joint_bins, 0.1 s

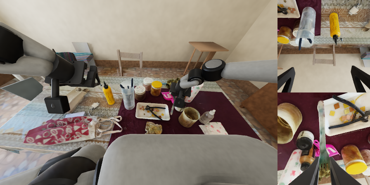R joints -75 66 -83 -120 -34 -15 -62, 414 -166 242, 18 -6 -98, 36 93 1, 16. L joints 59 89 124 -126 35 -71 -99, 314 254 442, 55 -5 -84, 5 100 -3, 89. Torso joints 709. Base. Camera 63 59 649, 69 0 -72, 1 -100 0

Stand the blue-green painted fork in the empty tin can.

127 137 125 126 119 126 136 0 128 128 128 128 128 128 128 253 128 128 128 128
